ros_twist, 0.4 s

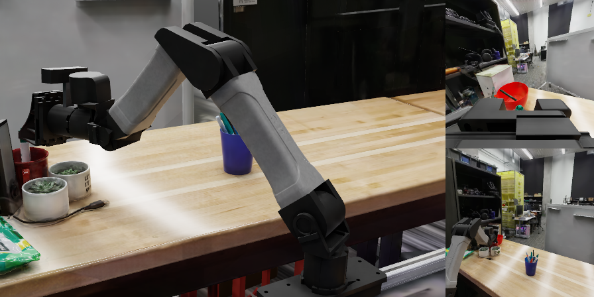R 573 290 114, 88 47 -4, 46 -88 -13, 15. Camera -572 520 490, 81 -48 -34, -51 -86 2

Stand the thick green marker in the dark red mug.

twist: {linear: {x: 0.000, y: 0.001, z: 0.000}, angular: {x: 0.00, y: 0.00, z: 0.00}}
gripper: {position: 0.000}
